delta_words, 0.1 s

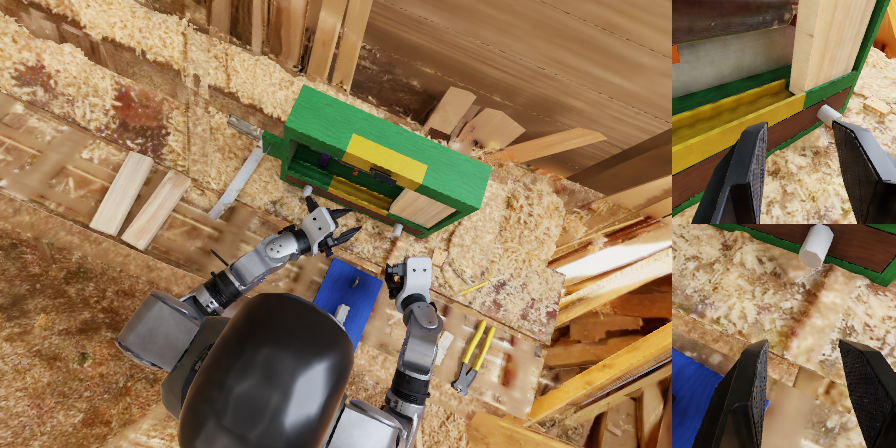R 263 800 106, -3 69 72, 100 0 3, 38. L 159 750 191, 88 18 43, 46 -12 -88, 35. Camera 857, 16 96 23, 99 -16 0

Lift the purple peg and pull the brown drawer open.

R right 1 up 1 away 14 tipaway 1 cw 5 close 1 L left 35 down 1 away 20 tipaway 2 ccw 7 tipleft 2 close 1
